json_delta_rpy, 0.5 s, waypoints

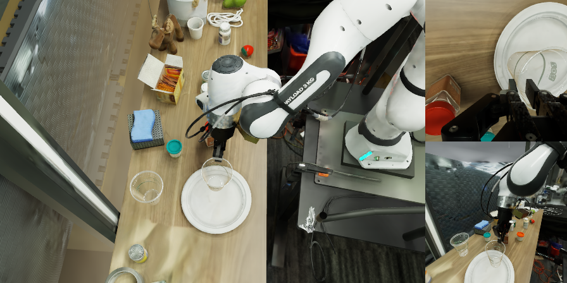R 478 218 123, -1 24 -97, -5 97 24, 15. Camera 406 638 1105, 9 -42 -90, -98 -22 0

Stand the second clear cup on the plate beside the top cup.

{"arm": {"position": {"x": 5.4, "y": -2.6, "z": 18.6}, "rotation": {"roll": -0.1, "pitch": -0.3, "yaw": -0.2}, "grip": 0.18}}
